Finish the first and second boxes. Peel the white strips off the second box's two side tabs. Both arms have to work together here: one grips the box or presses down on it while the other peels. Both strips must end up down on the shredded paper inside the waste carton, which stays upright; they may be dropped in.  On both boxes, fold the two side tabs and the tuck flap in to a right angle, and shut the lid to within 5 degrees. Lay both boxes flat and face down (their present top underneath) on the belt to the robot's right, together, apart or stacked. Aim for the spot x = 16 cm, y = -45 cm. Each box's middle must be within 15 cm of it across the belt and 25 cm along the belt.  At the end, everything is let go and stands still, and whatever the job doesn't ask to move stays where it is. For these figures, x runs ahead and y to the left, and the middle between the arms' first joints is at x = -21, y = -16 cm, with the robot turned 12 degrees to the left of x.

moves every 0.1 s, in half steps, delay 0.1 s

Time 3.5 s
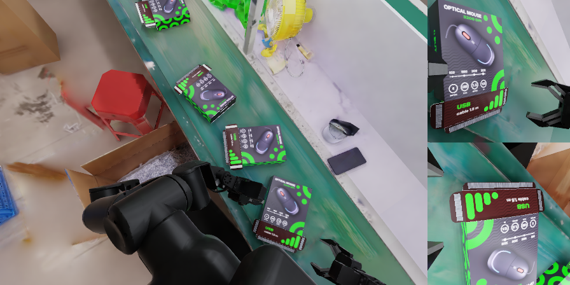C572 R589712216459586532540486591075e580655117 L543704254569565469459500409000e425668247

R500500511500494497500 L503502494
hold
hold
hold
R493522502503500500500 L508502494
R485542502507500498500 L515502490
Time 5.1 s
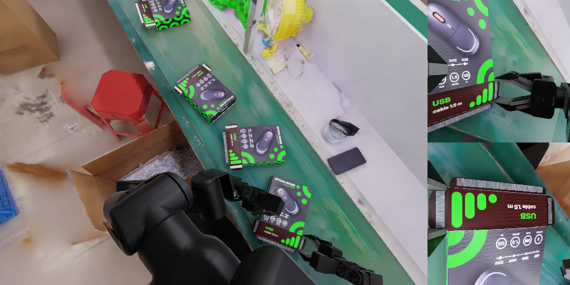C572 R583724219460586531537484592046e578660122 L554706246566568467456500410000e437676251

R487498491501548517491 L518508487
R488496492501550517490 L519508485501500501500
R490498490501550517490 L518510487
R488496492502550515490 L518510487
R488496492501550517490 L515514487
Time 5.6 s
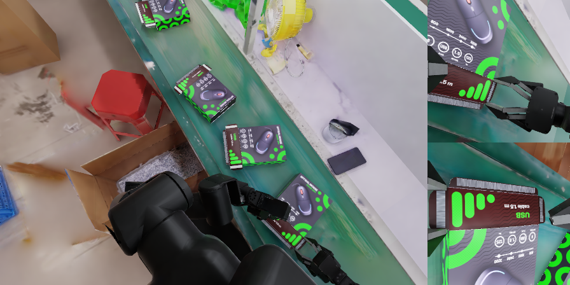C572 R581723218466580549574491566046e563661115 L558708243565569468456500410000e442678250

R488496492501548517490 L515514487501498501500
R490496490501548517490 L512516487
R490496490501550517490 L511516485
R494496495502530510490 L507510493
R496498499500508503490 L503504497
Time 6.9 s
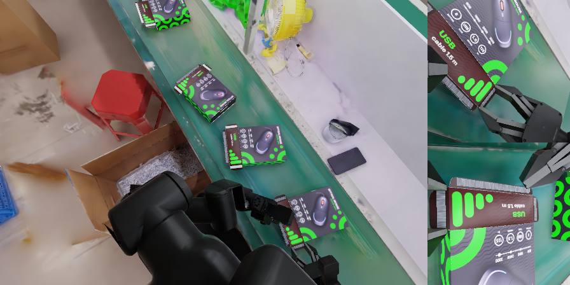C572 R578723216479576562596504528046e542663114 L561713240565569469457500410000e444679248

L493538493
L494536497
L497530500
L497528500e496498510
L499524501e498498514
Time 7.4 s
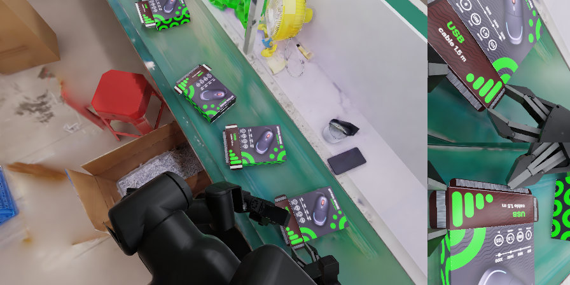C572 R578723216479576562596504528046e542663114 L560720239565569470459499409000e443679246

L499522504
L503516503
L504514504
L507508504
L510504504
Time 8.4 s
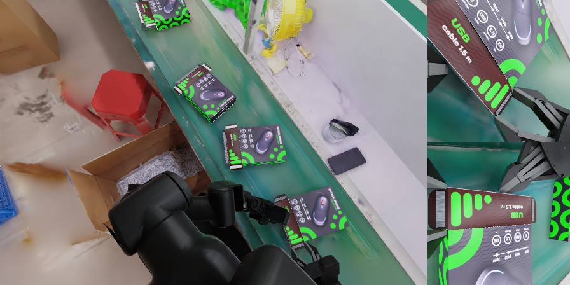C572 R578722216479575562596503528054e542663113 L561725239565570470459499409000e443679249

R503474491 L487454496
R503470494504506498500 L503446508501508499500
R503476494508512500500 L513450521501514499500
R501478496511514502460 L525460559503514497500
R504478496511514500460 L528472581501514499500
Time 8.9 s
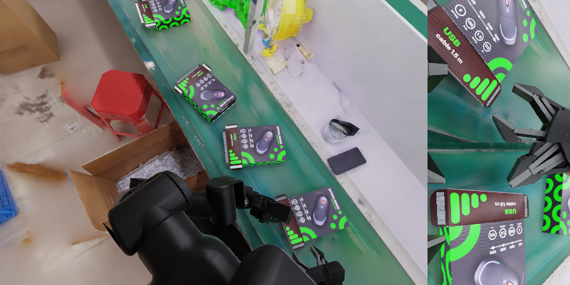C572 R579717215483573566597502523056e538661112 L561714241563570465453498412000e445679255

R510480495511514500460 L530492599504510498500
R514482494511514500469 L529500595504512498500
R520492494511514500481 L518506574503512500500
R521498495511514500500 L515504560503512500500
R514520494506508500500 L507520531501506501500
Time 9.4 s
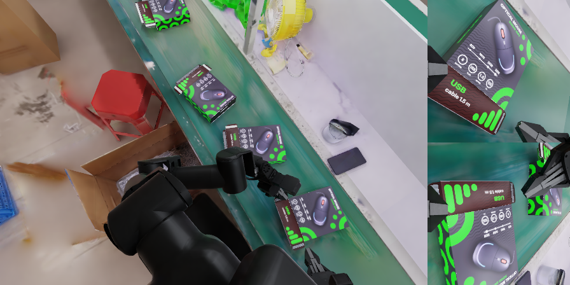C572 R583712215492566575599500511000e530660112 L567712260559569457442499419000e452678269

R504536496e514496491 L503534517
R499540499e521496489 L497540500
R499536499 L496538496
R499532501 L496534496
R500528500 L497530497
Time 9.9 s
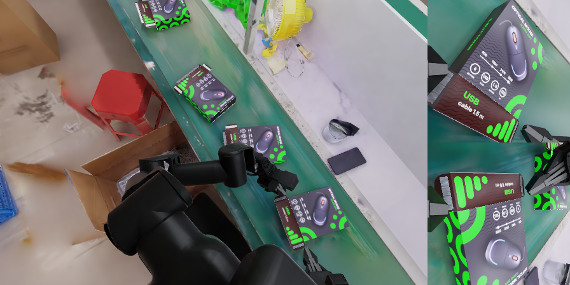C572 R584720214494565576600500508000e531660112 L568720264558570458441500419000e453678270

R500524503 L500526494
R500524506 L501524490
R498518511e516504501 L499520486
R496514513e514504499 L501518484
R495508514 L502512483
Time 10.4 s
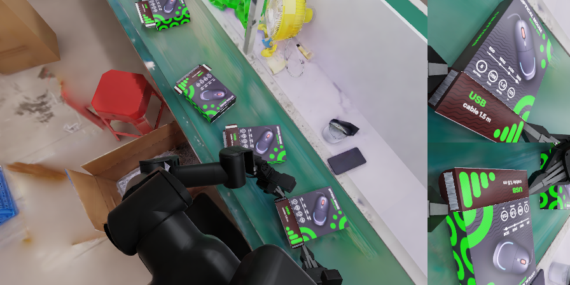C572 R583726215494565576600499508000e532661113 L568726262558569458441500419000e453679269

R495506514 L504506481
R496502513 L501502484
R496500510 L501502487
R500500506 L500500492
L500500492
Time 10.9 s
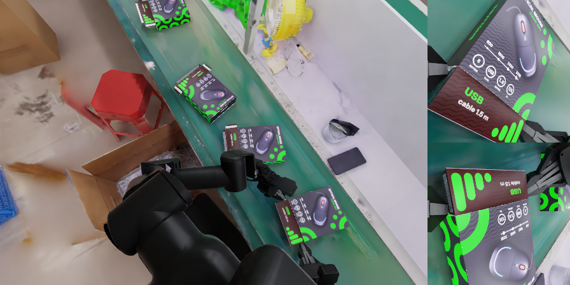C572 R582727218494565576600500509000e533662114 L569727260558570458441500419000e454679268

R504494493 L497496503
R506490481 L492492514
R508468483503498500500 L489468515499494499500
R508450491503494500500 L489448512500484497500
R524434525503492500500e538504497 L489446479500480497500
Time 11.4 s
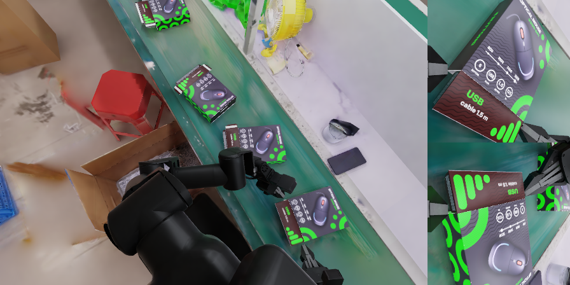C572 R583723216492564576600500510000e534661113 L567723262560569459444500417000e452679267

R536426552503494500500 L490452455499480499500
R542442575506492497500 L495472429497482497500
R536470582506492497500 L499490425498482496500
R526500563504492498500 L497502427496484499500
R516516542504492501500 L498506438496482499500
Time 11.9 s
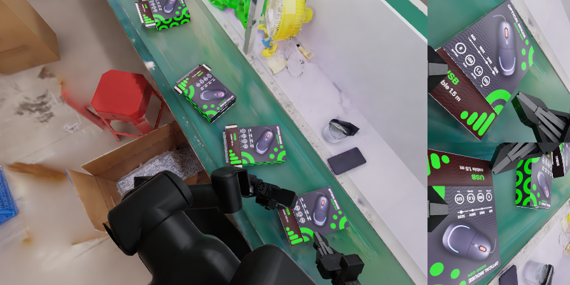C572 R591711229488563577599500516000e547667118 L567716250568568472461501408000e448680254

R508516518 L497504465497490497500
R503504506 L495502482
hold
hold
hold
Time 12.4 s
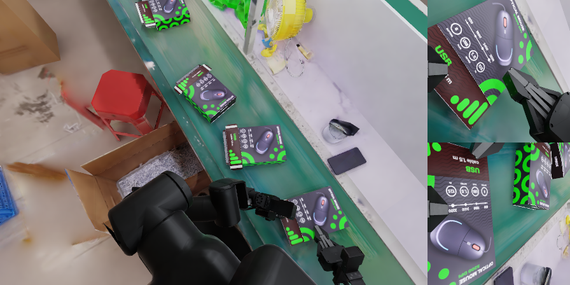C572 R592714233485562577598500518000e551670122 L566716244570567475466500406000e447680246

R501512501 L500516500
R503524500 L501532501
R501522499 L499544501
R500516500 L500544503
R500510500 L504538501e505502515
R501506501 L509534503e509504519
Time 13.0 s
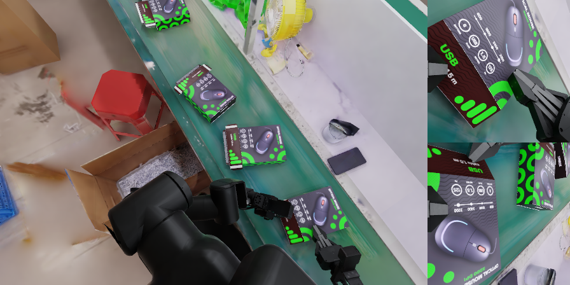C572 R593717233485561577598500519000e550670122 L567724244570566475467500406000e446680246

R501506499 L514526505
R501506499 L517522505
R501506499 L520512505
R501506499 L520506505
R500506497 L521502503e519504523
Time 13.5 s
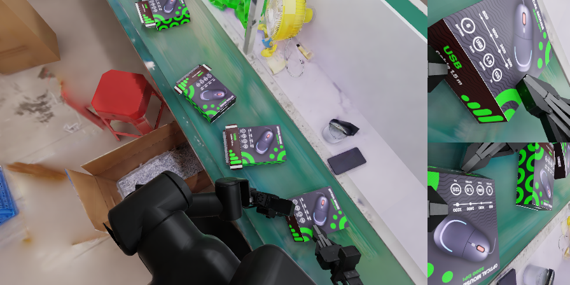C572 R593717233485561578598500519000e551670123 L570730246570567475467500406000e449681249

R500506497 L520500502e519504526
R501506499 L512500505
R501506499 L506500503
R500494494498504496500 L496498499
R501484490498508493500 L487498496
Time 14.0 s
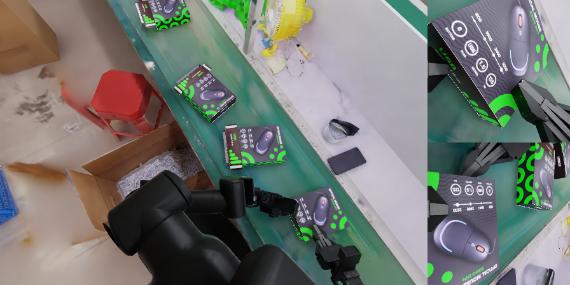C572 R593717233486561578598499518000e550670122 L573730246570567475467500406000e452681253

R505478472501508493500 L475496515503508497500e474490536
R510480457501508493500 L466494537506516497500e465482558
R509498449498508493500 L470494565510520495500
R509508449500508492500 L480492571507520493500
R508524453500508492500 L499502581508518494500
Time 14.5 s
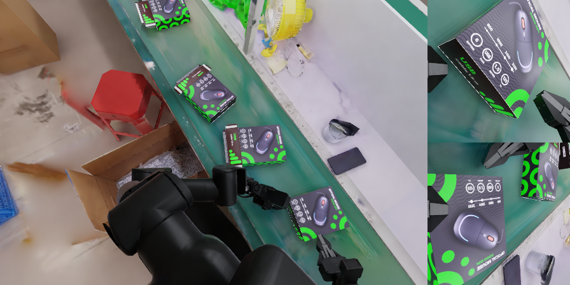C572 R595715224496562578599493511000e544666116 L567728253569565468455504411000e447678262

R507538454498510493500 L516504577507518496500
R504548466500510494500 L542504561507518496500
R501552476500508494500 L561506546508518494500
R498550490498508493500 L562502519507520493500
R496546502498508493500 L550502505507520493500
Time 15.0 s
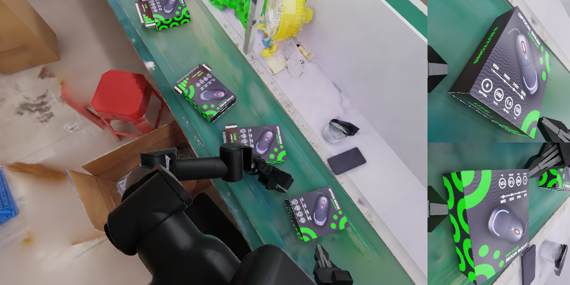C572 R597725216507562578599485503000e537663114 L575729268566564460441511420000e454677275

R493524504 L527502500504510496500
R497504503 L510502501
R501498501
hold
hold
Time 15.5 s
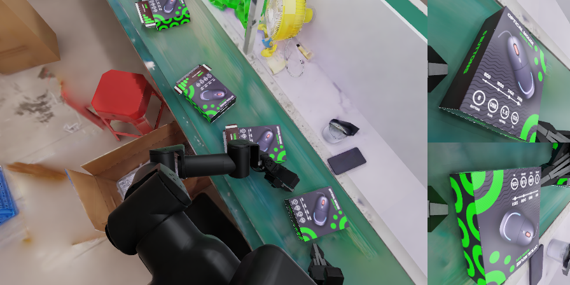C572 R596730216510563577599483501000e535664115 L579729268565563457436515424000e461677277

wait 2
R498498514 L505500488501502501500
R495500526 L512500476
R493496529 L512496473
R492496523 L508494477
R495494517 L505492486
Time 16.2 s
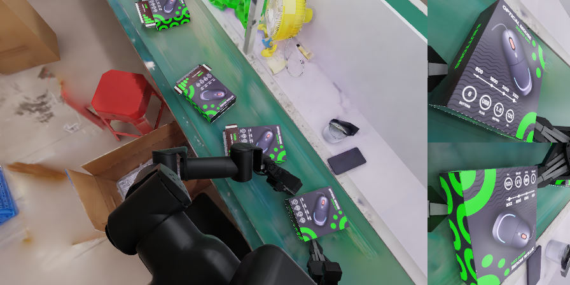C572 R595730220510563577599483501000e536665117 L581730265564564458436515425000e462677276

R496492513 L505490486
R499486507 L504488484
R499482507e510494493 L505484480
R505482494503496500500e516490485 L509484467497500497500
R511484485503492500500 L511486456496498499500
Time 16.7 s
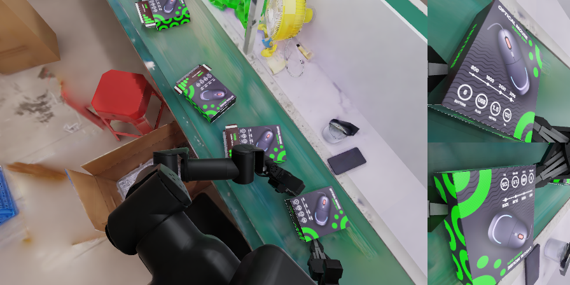C572 R596728221511563577599483500000e537665116 L582728264565564459437515424000e462678275

R521482460506490497500 L516480427496498493500
R526476440511488494500 L518474405497498486500
R500462429521488487500 L491456396492506471500
R474444434530490479500 L467438401491514456500
R462450456529488483500 L443428414494514451500
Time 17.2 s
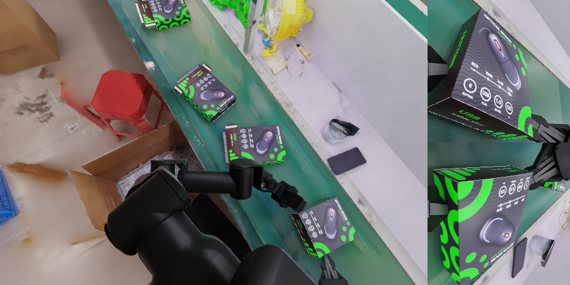C572 R600720208509552585596473506000e538658109 L584721249575553461442525422000e458679268

R469460477522486488500 L432420426495512449500
R474458490521486487500 L446436444496514461500
R473456491524486486500 L465452459499518472500e476492499
R461436489535486480500 L476456470500518473500
R454418485544486473500 L476458473500518473500
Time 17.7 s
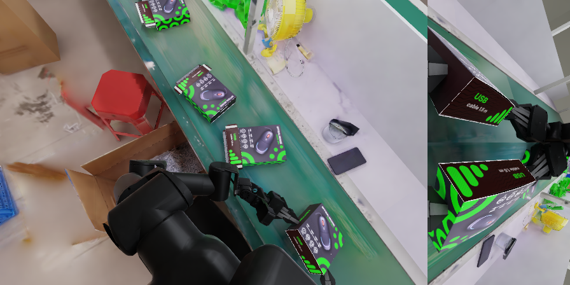C572 R594709201506531595590458508000e535653105 L573705239585522452448546428000e444676268

R461428489539488476500 L482454475502520472500
R479444497529490481500 L486446476502522469500
R489462503513490501500 L492460482494518492500
R492478506498490520500 L495476485486514517500
R486488506490486529500 L495480487481512526500
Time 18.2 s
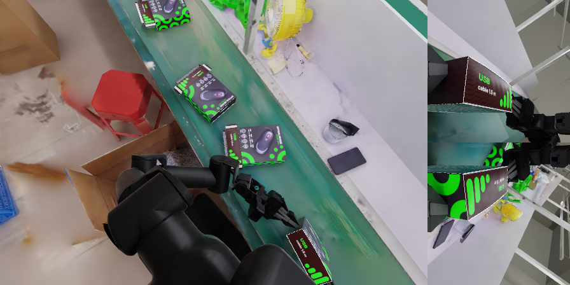C572 R590694198501508600585447503000e536653105 L570696236580510440445552435000e445675272

R482492505487486534500 L495482487477512528500
R482496505489486536500 L495486487477512528500
R482498505491486536500 L495488487477512528500
R483500506491486536500 L498490487475512526500
R483498506491486539500 L500490489474510528500e517508497
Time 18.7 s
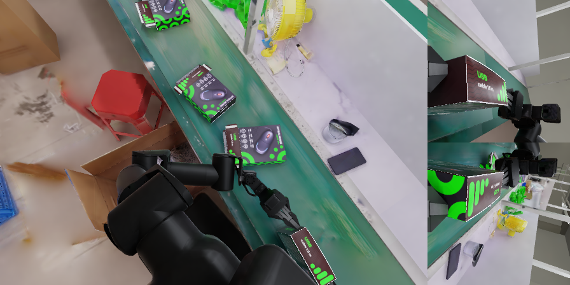C572 R589694198489516598596478514000e546643098 L569695235570518431428519433000e446674274

R483500506491488539500 L501490490473510526500e517508494
R486500506493488537500e531486496 L501488490471508525500
R486502506496490534500e525494499 L504494493474506525500
R492502509497492530500 L505496491477506522500
R490500507498494517500 L504494493488504510500
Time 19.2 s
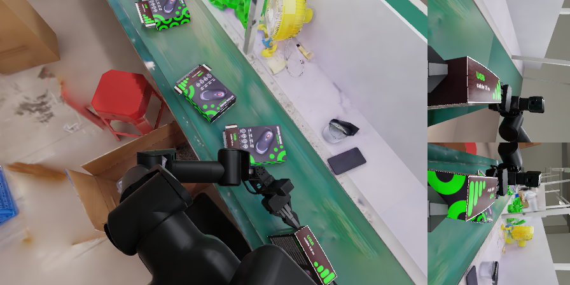C572 R588695198477517596597512521000e555638096 L570696235561518423424483437000e450676275

R490498507 L501490490
R490496505 L500488489
R490494505 L500488489
R490494505 L500488489
R492494506 L500488489
R492494506 L498488487
R492494506 L498488487
R500502511 L510498493
R512512517502496504500 L521506498494504500500
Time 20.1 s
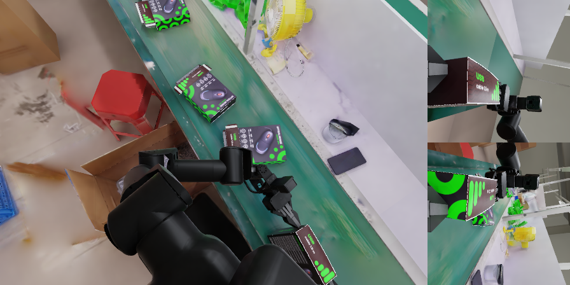C572 R589696199475517595596517522000e558638096 L570697236560518422425479437000e453676275

R526512522 L533506503
R536506528 L541502506
R541504530 L546500510
R539504528 L544500508
R545506531500500497500 L553504511501502499500
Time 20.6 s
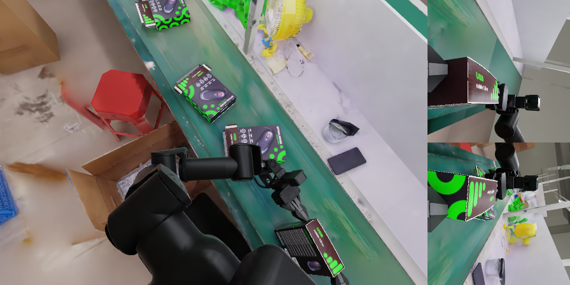C572 R598699204474516595596519523000e564644101 L580700241559518421425477438000e463678276

R552508535497500494500 L560508515504500498500
R559516539491502489500 L567514519514498499500
R565522542487504485500e529526530 L569522520521496501500
R564530540484506485500e527528533 L570528519521496501500
R562534542485508484500 L567536516521496501500
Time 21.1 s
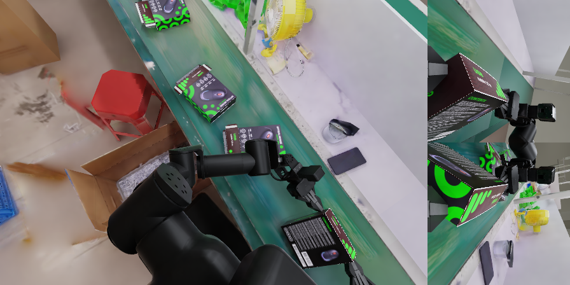C572 R614706211480528594598512517000e571650108 L596706249562528427428485432000e477677277

R552542535485508484500 L557542512523494502500
R544546532485508486500 L550546508523494502500
R532552527485508489500 L541550503518494501500
R528552523488508489500 L535550500517494502500
R518546519491506492500 L524546495514496502500e526492502
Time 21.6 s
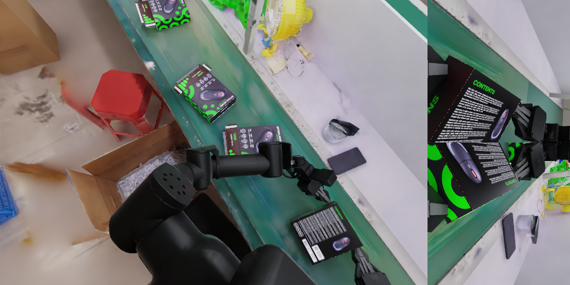C572 R628720217494545589600500507000e576656115 L609720256567545441435499424000e489675277

R509538517491504495500 L518536492510496501500e520492505
R505526510 L505526494
R503518500 L500516497
R504508493 L496506502
R507502487 L495502509
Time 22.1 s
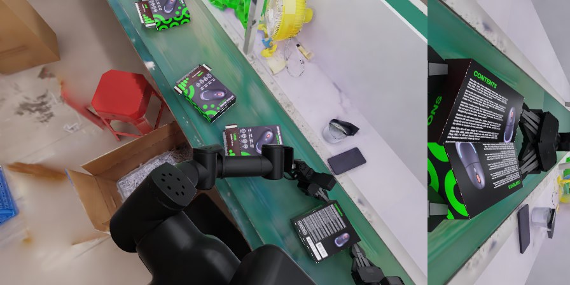C572 R631728218498549587600497504000e577659119 L612728258568549446437503423000e493673278

R511488480 L491488522e490490526
R512478473e495488482 L487476529e481488535
R504460484500504500500e491478472 L481456532504500501500
R497448497499508501500 L476442529503496503500
R470434524493522504500 L452432546501494501500
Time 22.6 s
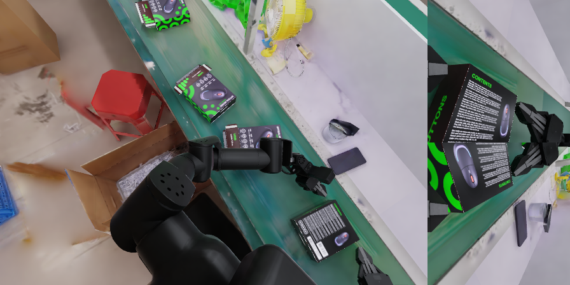C572 R634722215500549587600497501000e576657116 L609722264568551447437502422000e487671284

R449426543490536507500 L427432561501496501500
R417438562492534509500 L408444573502496504500
R416454572490536507500 L402452573502494504500
R414468581492538509500e448574547 L395466572503494506500
R414472589493538507500e439598580 L392474572504494504500e399472518
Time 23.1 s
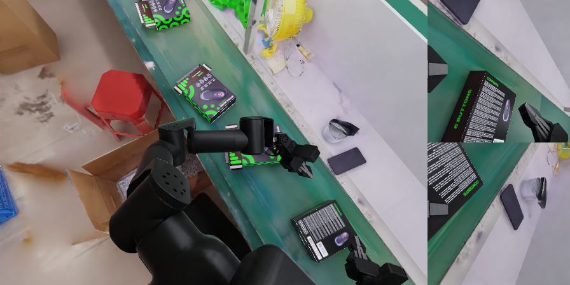C572 R621709227527559576594501466000e568656113 L588708280569554451441501419000e466666295

R417482595495538509500 L391482573503494503500e400468508
R420486598496536507500 L388486573502494504500
R421502599496536510500 L385492573502494507500
R423516598496538510500 L387494572503494506500
R436544577493540510500 L385498571503494506500
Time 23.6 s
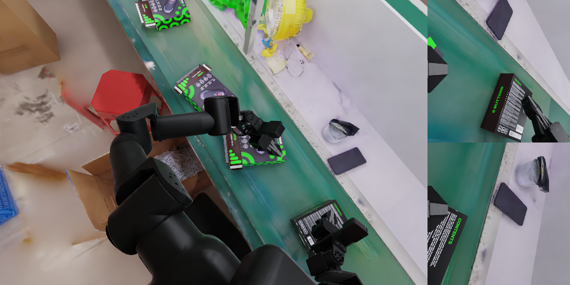C572 R603708248550566556574501432000e550678141 L560703299569557456446501416000e442654299

R447564560492538512500 L385500571503496506500e426438497
R470566529490538510500e473504562 L384506572502494507500e436438495
R486558509490540510500e515504536 L384508572502492507500
R508544486493522504500 L382510571503494508500
R513530474 L384510569502494507500
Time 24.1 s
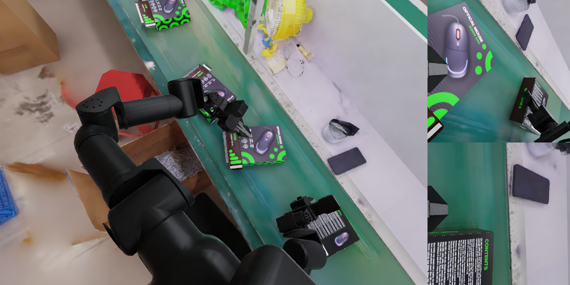C572 R596722257560574530545500410000e539682159 L531703318569561461450501413000e425638299

R518514463 L399512559502494507500e473462491
R517502464e544496456 L413514550502494510500e477486484
R525498455e555494444 L438508535502494507500
R538496445 L454504529502494504500
R545498425 L476502514
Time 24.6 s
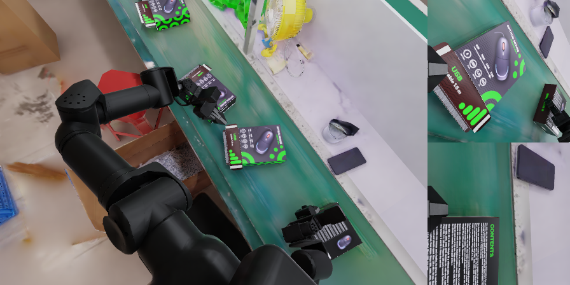C572 R601724247560574530544500410000e547681149 L510705331567565465454500411000e419630298

R552498406 L493500504
R557500397e528468411
R556500399e524464416
R557498400
R556496399
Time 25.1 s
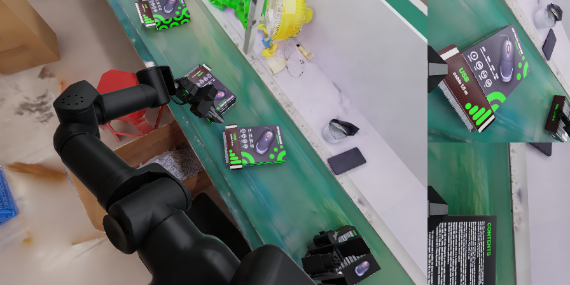C572 R614724225560574530545501411000e552674130 L508705332567566466455499411000e418629297

R557498397
R557498397
R557498397e495454444
R554498398e491456451
R550500405
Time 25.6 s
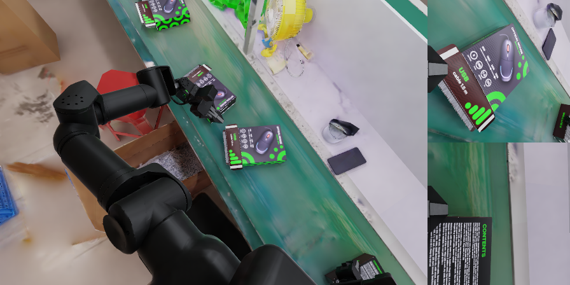C572 R628723201560574531545501411000e554663114 L508705332567566466455499411000e418629297

R548502411
R534502431
R525502447
R505494486497496494500
R489486515495492487500
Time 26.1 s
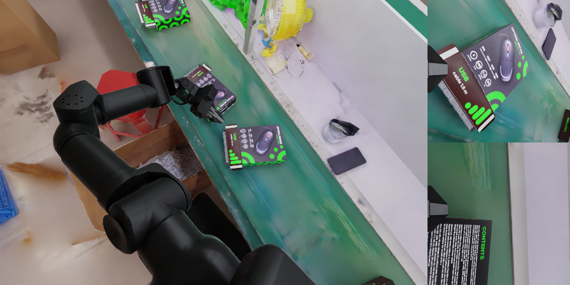C572 R638722185561574530545499411000e554655106 L508705332567566466455499411000e418629297

R466470545493480472534
R454460555490472461534
R427462566487472458525e477496495
R413462572486476457508e483506503
R398468583486478459500
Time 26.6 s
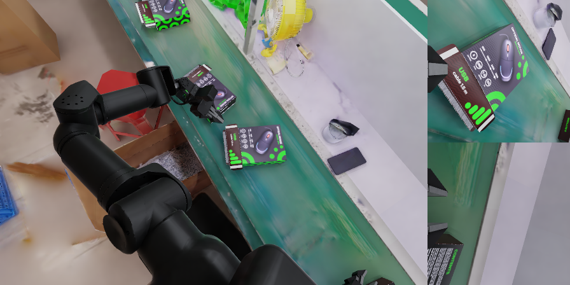C572 R632713194576555535555475420032e552653104 L508705332567566466455499411000e418629297

R398470586484478458500
R435486555492486479500
R474500522500494497500
hold
hold
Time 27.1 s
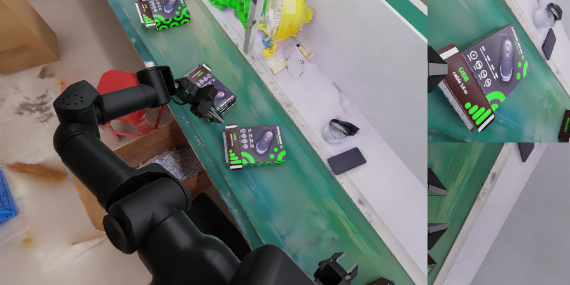C572 R614707209583537541555454430034e552657107 L508705332567566466455499411000e418629297

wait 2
R500500503e500500500
R498498511501496499500e500504503
R495496523501490496500e496506504
R489494536504486493500e493512510
R483490547505484491500e491516513
R475490556504480490500e489520517
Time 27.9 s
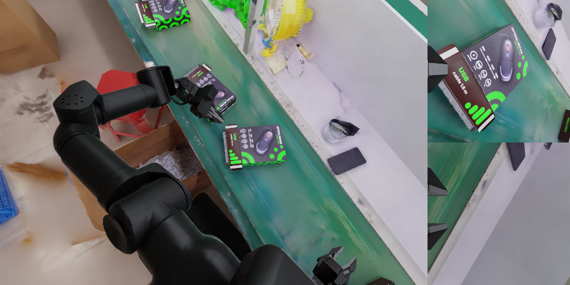C572 R613706215581532548558452434034e551658109 L508705332567566466455499411000e418629297

R468486566504476487500e488522522
R460484575504472484500e488524524
R451482582502468483500e488526527
R438484587501464482500e487526529
R425484592499460480500e486528533
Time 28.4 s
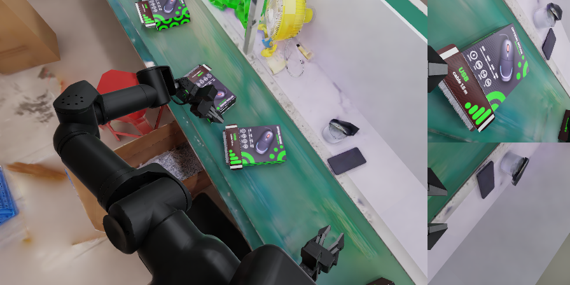C572 R602701234569520569566443450034e548664115 L508705332567566466455499411000e418629297

R414486595498458479500e486528536
R404486594495458476500e489528539
R394490590492456473500e490528540
R387494586492456473500e489526541
R383502579488456472500e489524541
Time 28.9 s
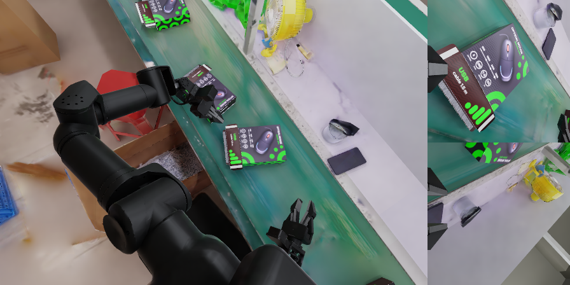C572 R577698258540511591564426481034e545671124 L508705332567566466455499411000e418629297

R381506572485456469500e490524543
R385508562486460468500e490522543
R390514553485462467500e493520543
R396520548483464468500e494518541
R407520539483468468500e494516541
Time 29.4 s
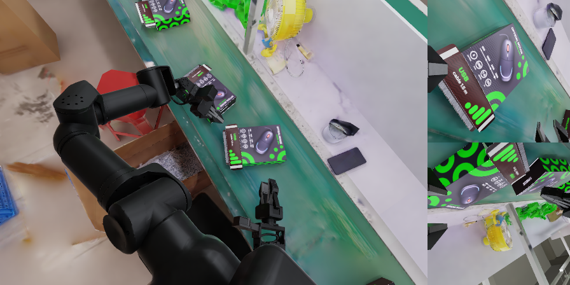C572 R547701274507519598539409515034e543676135 L508705332567566466455499411000e418629297

R419522531486472468500e494514536
R430520525488476469500e496510534
R443520520486482474500e497510530
R452516516489484476500e495508526
R464514513492488479500e497506521
